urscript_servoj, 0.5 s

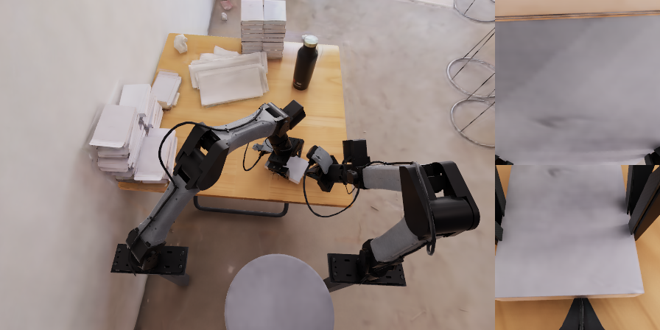R joints 10 93 31 4 -36 -41, 294 -161 27, 33 65 -69, 88 -47 -2, 0. L joints -45 142 120 -58 24 -109, 315 -104 36, -18 -40 -90, 89 -46 3, 86. Camera -143 26 867, 48 2 -88, 4 -100 0
servoj([0.1696, 1.6194, 0.5463, 0.0666, -0.6242, -0.7166]) # right
rq_move(255) # right
servoj([-0.7902, 2.4719, 2.0965, -1.0206, 0.4205, -1.9090]) # left
rq_move(31) # left

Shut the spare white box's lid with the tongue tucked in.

servoj([0.1341, 1.5952, 0.5345, 0.0366, -0.6457, -0.7574]) # right
servoj([-0.7902, 2.4719, 2.0965, -1.0206, 0.4192, -1.9091]) # left
rq_move(38) # left
